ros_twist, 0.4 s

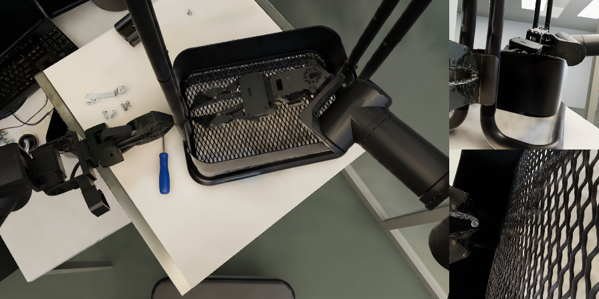R 512 66 107, -11 90 -42, -94 -23 -24, 13. L 499 115 105, 44 -90 -3, -13 -3 -99, 5. Camera 226 -4 806, 29 1 -96, 2 -100 0

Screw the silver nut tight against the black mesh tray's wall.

right_twist: {linear: {x: -0.001, y: 0.000, z: 0.000}, angular: {x: 0.00, y: 0.01, z: 0.00}}
right_gripper: {position: 0.013}
left_twist: {linear: {x: 0.000, y: 0.000, z: -0.001}, angular: {x: 0.00, y: 0.00, z: 0.00}}
left_gripper: {position: 0.005}
